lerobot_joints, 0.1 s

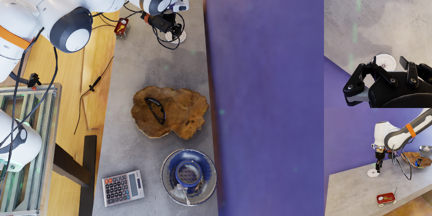R joints 36 60 8 -67 -9 131 1, 575 517 55, 4 5 -100, -71 70 1, 72. Camera 492 -321 937, 3 45 -89, 100 -7 0
{"j1.pos": 36.3, "j2.pos": 60.0, "j3.pos": 8.0, "j4.pos": -67.2, "j5.pos": -9.5, "j6.pos": 130.9, "j7.pos": 0.5, "grip.pos": 82}

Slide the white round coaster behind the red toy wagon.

{"j1.pos": 34.4, "j2.pos": 43.1, "j3.pos": 8.4, "j4.pos": -87.1, "j5.pos": -8.7, "j6.pos": 133.4, "j7.pos": 1.2, "grip.pos": 92}
